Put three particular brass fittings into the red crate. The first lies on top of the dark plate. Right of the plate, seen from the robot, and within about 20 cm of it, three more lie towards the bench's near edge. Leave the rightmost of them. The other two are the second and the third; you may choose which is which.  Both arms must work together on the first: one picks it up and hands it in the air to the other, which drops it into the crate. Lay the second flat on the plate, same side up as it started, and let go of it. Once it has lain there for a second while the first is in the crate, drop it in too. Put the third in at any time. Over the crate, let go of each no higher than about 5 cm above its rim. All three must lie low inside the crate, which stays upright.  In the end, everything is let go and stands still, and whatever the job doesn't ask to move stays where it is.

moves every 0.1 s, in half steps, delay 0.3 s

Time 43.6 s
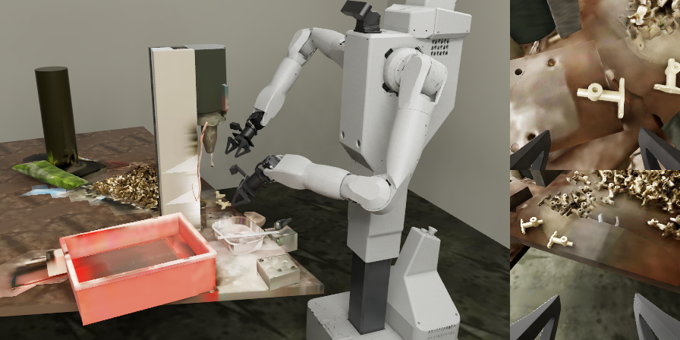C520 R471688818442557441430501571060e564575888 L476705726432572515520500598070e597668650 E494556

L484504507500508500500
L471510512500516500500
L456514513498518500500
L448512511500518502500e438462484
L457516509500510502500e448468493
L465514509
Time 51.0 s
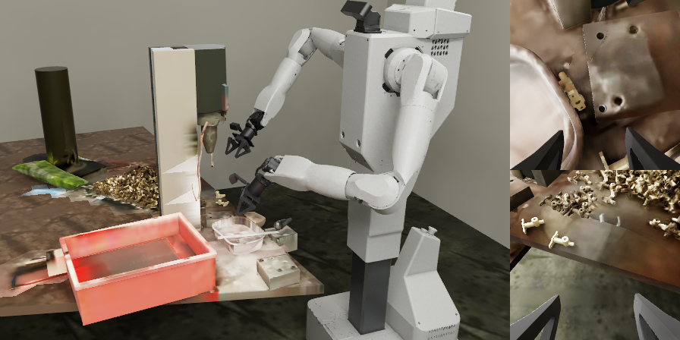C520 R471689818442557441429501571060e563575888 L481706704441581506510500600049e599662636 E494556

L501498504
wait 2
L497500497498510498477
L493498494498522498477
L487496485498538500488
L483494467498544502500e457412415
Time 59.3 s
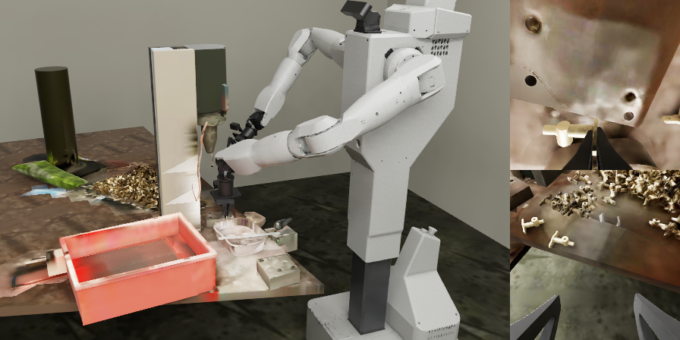C520 R471688818442557441429501571060e563575888 L468708703497600507596501528004e552618636 E494556

L516454500532506505497e550522448
L520454494535492508497e568538441
L531474480535482508497
L539494470532474505497
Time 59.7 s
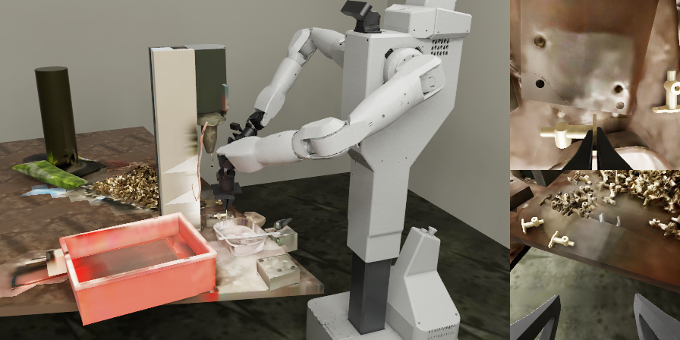C520 R471688818442557441429501571060e563575888 L469700704494597524598501520004e558620629 E494556

L534496465529470506497
L524492466525466508497
L521492468521462507497
L517494459519462506497
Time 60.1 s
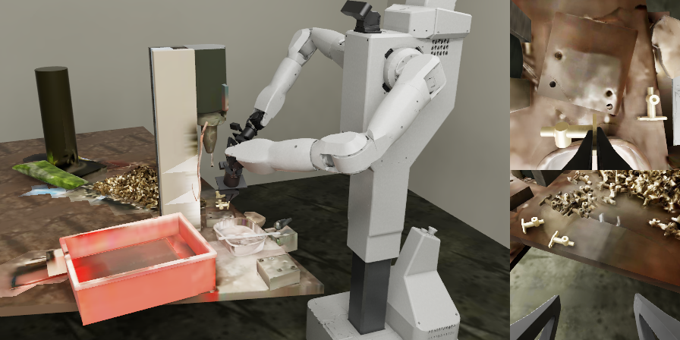C520 R471688818442557441429501571060e563575888 L473693701482588544593502536004e572628619 E494556

L518492457521464509497
L511492439516462510497
L503488423514460509497
L495484413512462513497e569512474
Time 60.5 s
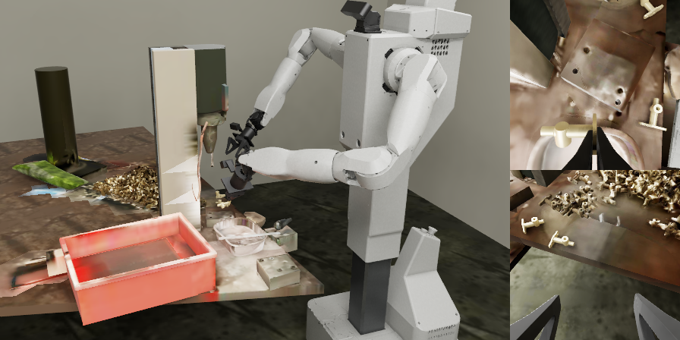C520 R471688818442557441429501571060e563575888 L473688694462578549581502559004e588636613 E494556

L490482414511462517497e562508477
L484474404509462516497
L476466394509462516497
L478472395509464516497
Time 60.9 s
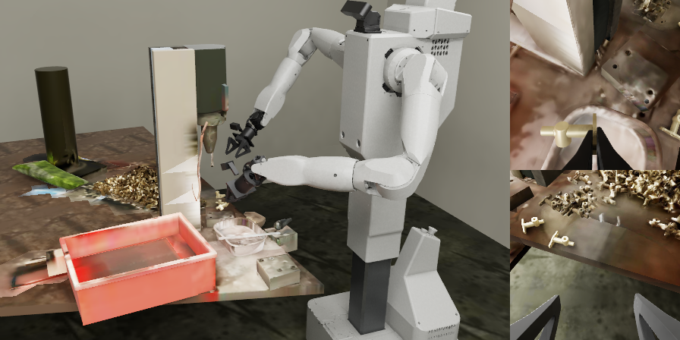C520 R471688818442557441429501571060e563575888 L471684678442569542561503579004e601641610 E494556

L478474397509466516497
L479476399509466516497
L476474394509464516497
L472480402509462516497
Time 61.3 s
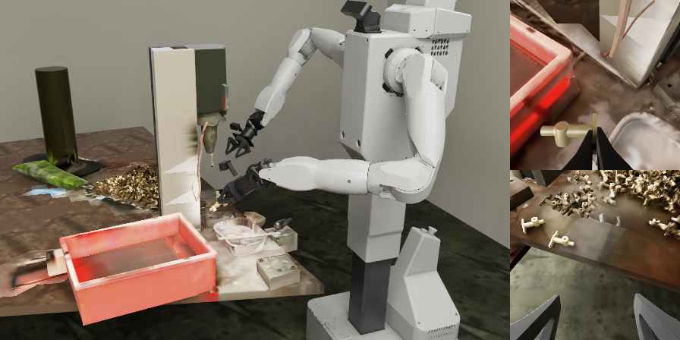C520 R471688818442557441429501571060e563575888 L464675657424558529538504592004e609642608 E494556

L471488410509462516497e510532529
L458504423508468510497e484534537
L444522438507476504497
L426544455505482497497
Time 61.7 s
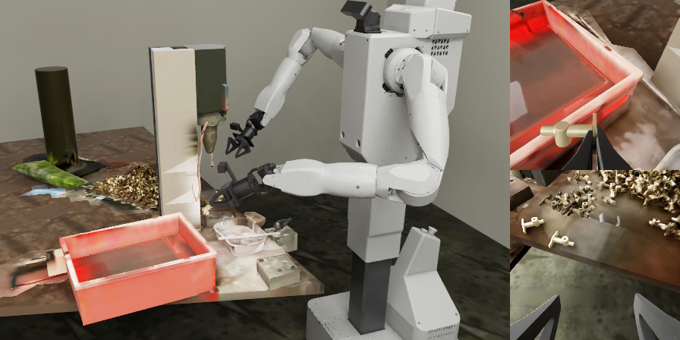C520 R471688818442557441429501571060e563575888 L458668634412546509511503599004e611645609 E494556

L408538453501484496497
L406532463499486496497
L413530477501490496497
L433526489503494497497
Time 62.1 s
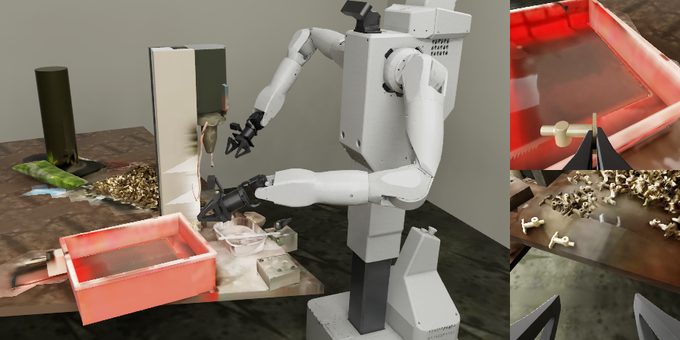C520 R471688818442557441429501571060e563575888 L447678622412548496496500600004e603649616 E494556

L448524495501494496497
L464514496
L472504498
L486498499e486500515
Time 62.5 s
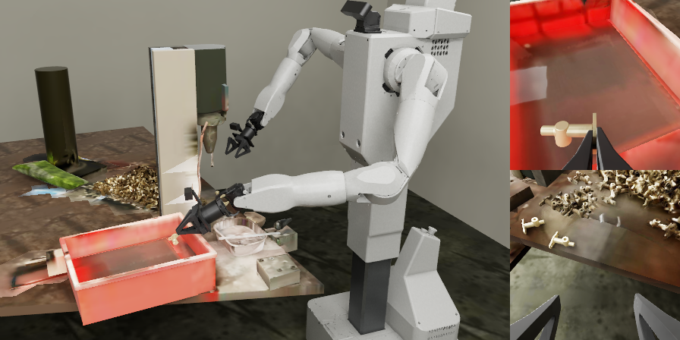C520 R471688818442557441429501571060e563575888 L433684618414551491490500599004e590648624 E494556

L494496499e493502511
hold
L502502502
hold
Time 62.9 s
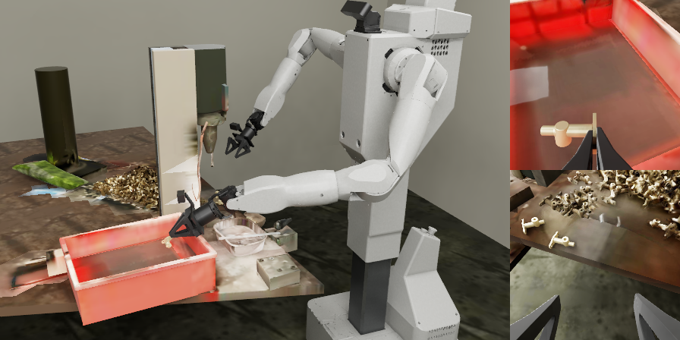C520 R471688818442557441429501571060e563575888 L430684616414550490489501599004e585648627 E494556

hold
L500500502500500500534
L500500502500500500534
L500500500500500500526
L500500500500500500506
